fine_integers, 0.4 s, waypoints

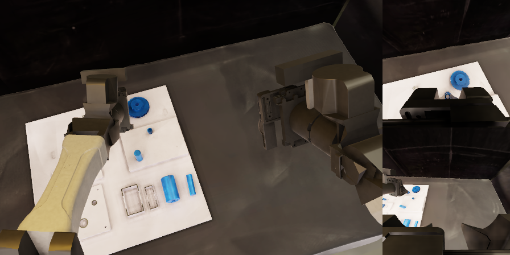R 339 -252 223, 75 0 -66, -1 -100 0, 74. L 547 44 39, 66 -17 -73, -25 -97 0, 12. Camera 139 -5 766, 41 -14 -90, -33 -94 0
33874,-25182,22342,28602,-95,12959,7399,54717,4386,3854,28227,-3597,11076,1201

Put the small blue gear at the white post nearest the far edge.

33864,-25172,22315,28615,-101,12946,7400,57319,8771,7854,28309,-3523,10922,0
